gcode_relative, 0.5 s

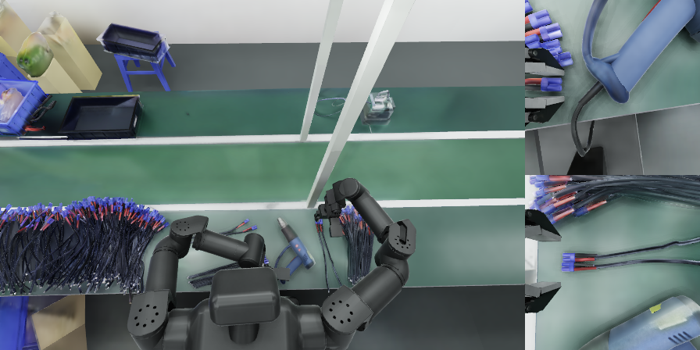R 420 -340 103, 0 0 -100, -2 100 0, 50. L 182 -59 17, -2 -17 -98, -99 14 0, 27. Camera 29 -38 1274, 47 -2 -88, -3 -100 1

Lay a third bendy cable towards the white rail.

T1 G91 G1 X0.0 Y0.0 Z0.0 A0.0 B0.0 C0.0 S51.1
T2 G91 G1 X-0.1 Y-0.2 Z0.4 A0.0 B-0.1 C-0.1 S7.2
